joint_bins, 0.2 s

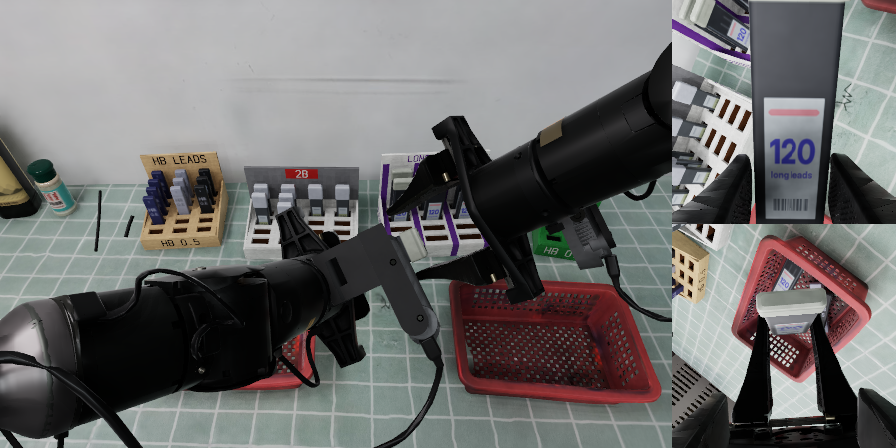R joints 28 81 -70 31 54 74, 275 -42 260, 23 61 -76, -77 -35 -53, 53. L joints -51 87 -51 52 21 -22, 300 21 178, 66 -33 -67, -74 -39 -54, 31. Camera 18 26 553, 68 1 -73, 0 -100 -2

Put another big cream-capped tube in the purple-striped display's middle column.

128 128 128 128 128 128 137 129 128 128 127 128 130 29
